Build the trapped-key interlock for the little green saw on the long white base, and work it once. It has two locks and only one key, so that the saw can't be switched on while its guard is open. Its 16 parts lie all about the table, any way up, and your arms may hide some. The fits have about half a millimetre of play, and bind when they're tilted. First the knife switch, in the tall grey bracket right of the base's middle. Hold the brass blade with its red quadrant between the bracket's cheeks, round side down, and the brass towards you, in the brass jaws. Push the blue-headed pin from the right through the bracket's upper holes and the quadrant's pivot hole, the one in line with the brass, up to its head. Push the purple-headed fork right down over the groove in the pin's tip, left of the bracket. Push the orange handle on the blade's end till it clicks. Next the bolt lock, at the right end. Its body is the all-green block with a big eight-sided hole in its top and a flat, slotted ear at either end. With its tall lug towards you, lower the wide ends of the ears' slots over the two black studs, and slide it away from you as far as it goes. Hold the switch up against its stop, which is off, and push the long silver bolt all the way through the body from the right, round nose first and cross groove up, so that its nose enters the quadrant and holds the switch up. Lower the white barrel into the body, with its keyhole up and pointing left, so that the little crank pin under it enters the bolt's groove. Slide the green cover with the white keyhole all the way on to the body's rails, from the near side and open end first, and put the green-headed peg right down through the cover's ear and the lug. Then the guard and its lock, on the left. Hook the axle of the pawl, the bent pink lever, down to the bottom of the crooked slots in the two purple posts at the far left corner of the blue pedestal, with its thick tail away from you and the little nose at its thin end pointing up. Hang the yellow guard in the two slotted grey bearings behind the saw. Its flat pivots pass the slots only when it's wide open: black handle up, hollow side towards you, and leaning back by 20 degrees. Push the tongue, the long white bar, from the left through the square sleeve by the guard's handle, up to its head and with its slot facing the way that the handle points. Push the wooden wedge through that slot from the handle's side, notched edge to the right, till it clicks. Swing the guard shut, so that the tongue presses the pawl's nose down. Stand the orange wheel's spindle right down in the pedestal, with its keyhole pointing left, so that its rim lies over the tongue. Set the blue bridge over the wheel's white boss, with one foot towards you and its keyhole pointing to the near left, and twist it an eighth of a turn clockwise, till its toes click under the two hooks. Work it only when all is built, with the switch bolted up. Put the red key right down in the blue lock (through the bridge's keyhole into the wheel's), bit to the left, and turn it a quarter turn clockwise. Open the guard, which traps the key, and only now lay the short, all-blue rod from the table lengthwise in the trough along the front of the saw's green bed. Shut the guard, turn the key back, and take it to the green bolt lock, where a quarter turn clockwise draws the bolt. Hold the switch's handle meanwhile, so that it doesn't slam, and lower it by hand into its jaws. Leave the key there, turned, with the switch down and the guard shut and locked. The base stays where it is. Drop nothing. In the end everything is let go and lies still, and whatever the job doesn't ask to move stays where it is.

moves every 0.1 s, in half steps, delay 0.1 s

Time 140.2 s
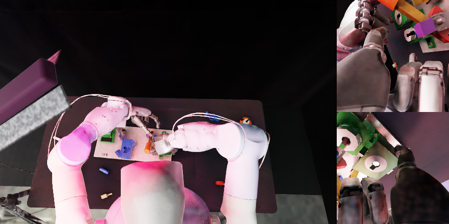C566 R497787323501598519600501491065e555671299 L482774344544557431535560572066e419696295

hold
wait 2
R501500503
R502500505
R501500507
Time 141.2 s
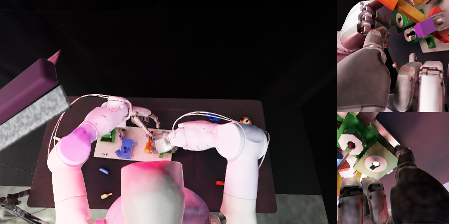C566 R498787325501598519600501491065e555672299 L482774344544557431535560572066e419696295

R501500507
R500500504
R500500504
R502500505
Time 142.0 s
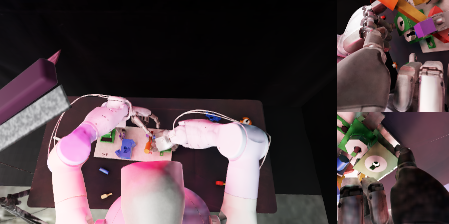C566 R498787327501598519600501491065e557674299 L482774344544557431535560572066e419696295

R500500504
R501500507e509508500
R501498507e511508501
R501498507
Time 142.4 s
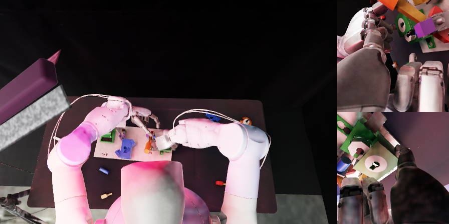C566 R498788328501598519600501491065e558675299 L482774344544557431535560572066e419696295

R500500509
R500500509
R501498507
R501498507
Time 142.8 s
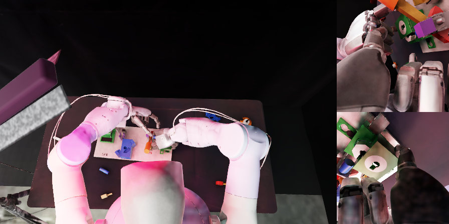C566 R498788330501598519600501491065e558675299 L482774344544557431535560572066e419696295

R500500509
R500500509
R501498507
R501498507
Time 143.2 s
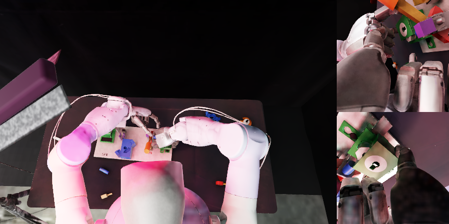C566 R498787331501598519600501491065e558676300 L482774344544557431535560572066e419696295

R500500509
R500500509
R501498507
R501498507
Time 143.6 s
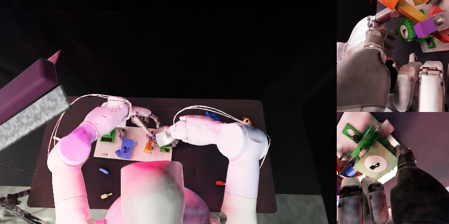C566 R499787333501598519600501491065e558676300 L482774344544557431535560572066e419696295

R501500507
R500500509
R500498509
R501498507
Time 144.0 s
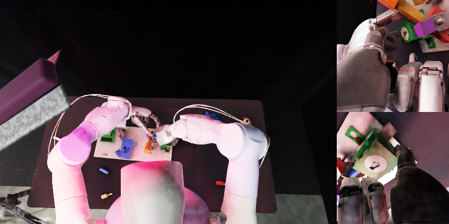C566 R499787334501598519600501491065e558677300 L482774344544557431535560572066e419696295

R501500507
R500500509
R501498507
R500498504
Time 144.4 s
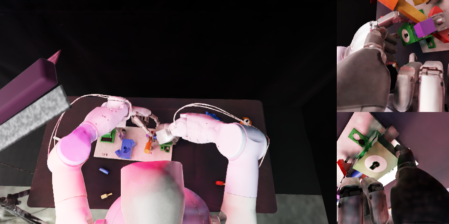C566 R499787336501598519600501491065e557678300 L482774344544557431535560572066e419696295

R500500504
R500500504
hold
hold
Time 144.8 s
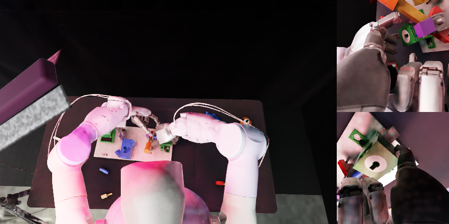C566 R499787336501598519600501491065e557678300 L482774344544557431535560572066e419696295

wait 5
R501498503500502500514
R501498503500502500505
hold
hold
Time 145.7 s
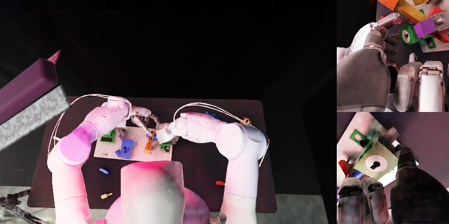C566 R499787336501598519600501490067e557678300 L482774344544557431535560572066e419696295

hold
hold
R501502503501500498512
R502502505501500498512
R501502503500500500507
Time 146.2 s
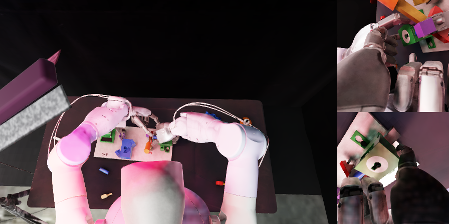C566 R499787337502598519599500490074e557678300 L482774344544557431535560572066e419696295

R502502501
hold
hold
hold
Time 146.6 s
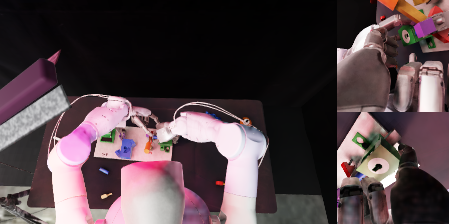C566 R499787337502598519599500490078e557678300 L482774344544557431535560572066e419696295

hold
R502486501 L491496500498498499500
R504472502 L483492502497496501500
R506462501 L480490503495496502500
R509458500 L480490503495496502500
R515450497 L480490503496496500500e480506491
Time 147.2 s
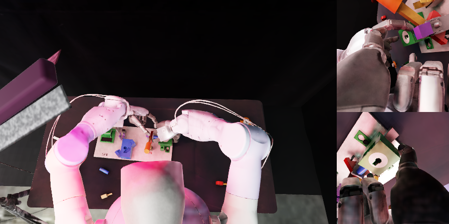C566 R500781337501598519600500490078e560673299 L478773344545556430534562571066e417695294

R520444492 L480492503496496500500e478508491
R547468514500526500486 L480494503495494502500
R573494537500550500486 L480492503496494503500
R588510551499564502475 L480490503497496501500
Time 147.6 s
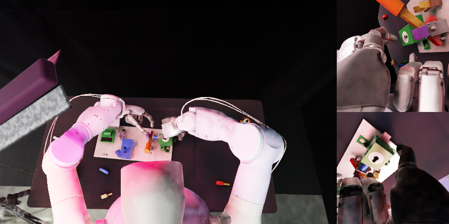C566 R508773339504598519597501477069e566667295 L474771344547554430531565570066e414696293

R593518560499572502482 L480490503495496502500
R596522562500574500474 L480490503495496502500
R595520559500574500483 L480490503496496500500
R595520559499574502491 L480490503496496500500
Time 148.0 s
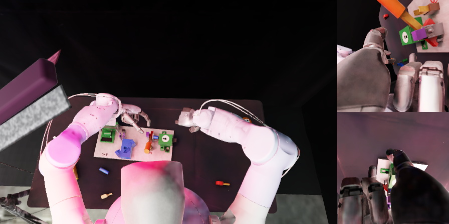C566 R527777352512598514572502430031e575670293 L470769345549551429528567568066e412695292

R594520561499572502500 L480490503495496502500
R553512532500540500500 L487494502e489506494
R512504507500510500500 L497498501e491508495
hold
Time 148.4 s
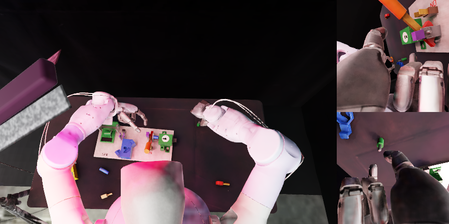C566 R541780361515598509540502408026e580674292 L467768345550550429526569567066e410695292

hold
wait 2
R504528502498508499500
R505554503498516499500
R504560500500510500500
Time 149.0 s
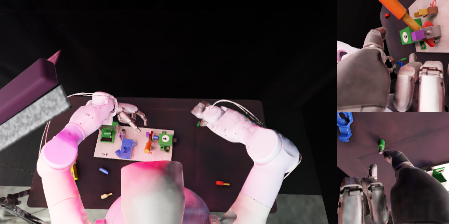C566 R542784361516598507536501407026e579677293 L467768345550550429526569567066e410695291

R502554501
R499530502500502500491
R496508500500502500491
R496502500500500500490
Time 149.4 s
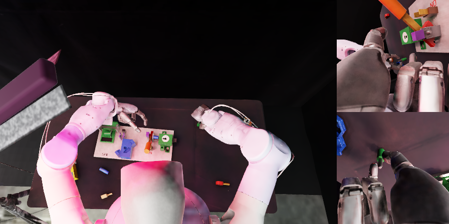C566 R542793361516598507532501405018e577683295 L467768345550550429526569567066e410695291

R496504500500498500494
R496502500500500500488
R498500499500500500491
hold
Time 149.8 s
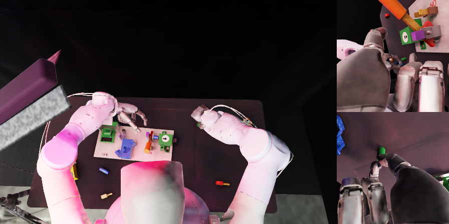C566 R542793361516598507532501405005e577683295 L467768345550550429526569567066e410695291

hold
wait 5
R496470495498498504497 L521484491495500493495
R492440489494498506497 L542468481487500486495
R477424470487494516497 L548462478484502483491
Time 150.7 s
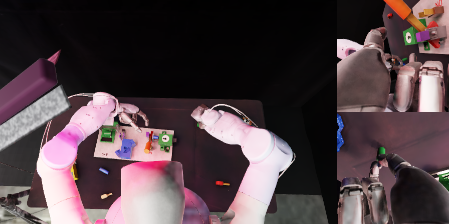C566 R541789360514599505533500406005e579681294 L471765344552546428529570565064e410695291

R463420451480490525497 L549464476484502483494
R461418445479488527497 L549464476483500484491
R461418445479488527497 L548462478483502484494
R461418445478488529497 L550462479486502484491
